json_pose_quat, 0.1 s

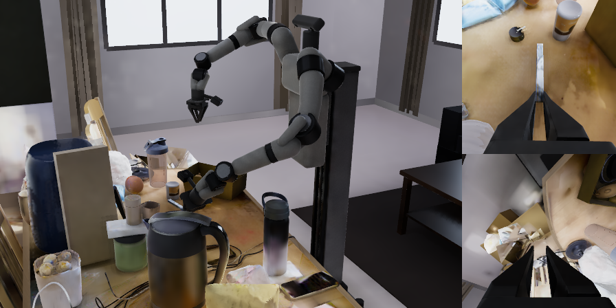R 306 -384 212, 0 1 -100, 66 75 1, 21. L 496 100 37, 24 -63 -74, -94 -35 0, 13. Camera 913 1703 845, -32 -88 -34, -94 34 0
{"right": {"position": [0.306, -0.384, 0.212], "rotation": [0.000, 0.352, 0.936, 0.005], "gripper": 0.021}, "left": {"position": [0.496, 0.100, 0.037], "rotation": [0.206, 0.766, -0.530, 0.300], "gripper": 0.013}}

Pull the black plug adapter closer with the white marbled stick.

{"right": {"position": [0.305, -0.384, 0.212], "rotation": [-0.001, 0.352, 0.936, 0.005]}, "left": {"position": [0.490, 0.099, 0.027], "rotation": [0.209, 0.766, -0.529, 0.299], "gripper": 0.000}}
